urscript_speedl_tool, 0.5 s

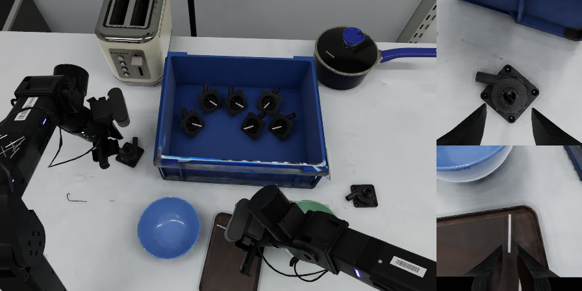R 40 748 167, -52 83 21, 38 0 93, 14. L -229 709 356, 32 94 10, 29 0 -96, 39. Camera 776, 0 90 44, 100 0 0

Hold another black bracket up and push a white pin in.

speedl(in_tool([0.003, -0.002, 0.029, 0.00, 0.00, 0.00]), a=5) # right
rq_move(215) # right
speedl(in_tool([0.002, 0.000, 0.038, -0.01, 0.00, -0.01]), a=5) # left
rq_move(145) # left
